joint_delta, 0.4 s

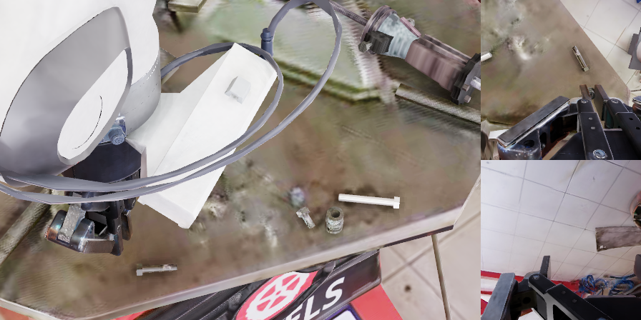R joints -1 -63 -9 -159 -5 126 -6, 351 -437 -99, 49 1 -87, 0 100 1, 88. L joints 16 -27 -10 -105 -4 77 -92, 372 390 47, -2 0 -100, -99 -15 1, 12. Camera 13 55 810, 50 31 -81, 53 -85 1

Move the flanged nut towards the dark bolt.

L509444502422489530451488
